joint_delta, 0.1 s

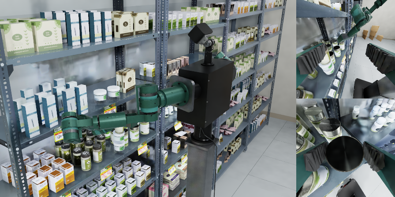R joints -46 90 28 -70 -11 105 98, 510 -204 133, 63 -44 -65, -57 -82 1, 66. L joints 7 27 36 -121 91 22 -157, 350 157 311, 29 -93 -24, -95 -30 0, 80. Camera -710 1447 1041, 55 -76 -34, -81 -58 0

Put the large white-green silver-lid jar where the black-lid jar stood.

R501503512533496478506487 L500500500500500500500499
